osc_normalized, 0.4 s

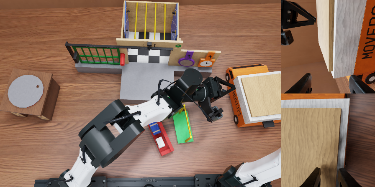R 289 -466 147, 23 26 -94, 16 -96 -23, 22. L 298 -260 142, 13 -96 -24, -2 24 -97, 41. Camera 32 31 893, 33 0 -94, -2 -100 0

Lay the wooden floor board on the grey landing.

[-0.013, 0.017, -0.050, -0.002, -0.004, -0.001, 0.52, -0.003, 0.002, 0.001, 0.000, 0.000, 0.000, 0.11]
